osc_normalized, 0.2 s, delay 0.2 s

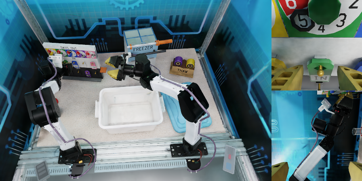R 367 111 300, 22 98 0, 0 0 -100, 73. L 525 404 167, 93 -13 -34, -14 -99 0, 43. Camera -183 2 945, 53 -3 -85, -5 -100 0

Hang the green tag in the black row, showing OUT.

[0.000, 0.000, 0.000, 0.000, 0.000, 0.000, -0.59, 0.002, 0.002, 0.002, -0.002, -0.006, 0.003, 0.48]
